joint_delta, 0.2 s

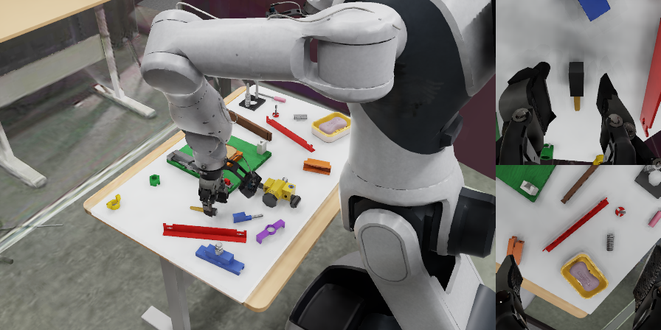R joints -72 -37 77 -127 -34 4 86, 369 -237 263, 35 24 -91, 57 -82 0, 109. L joints -3 -70 54 -87 97 -32 1, 340 183 26, 0 0 -100, -29 96 0, 40. Camera -219 846 883, 43 -64 -64, -83 -56 0

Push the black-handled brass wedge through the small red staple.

R500500500500500500500499 L512494501514503505501499
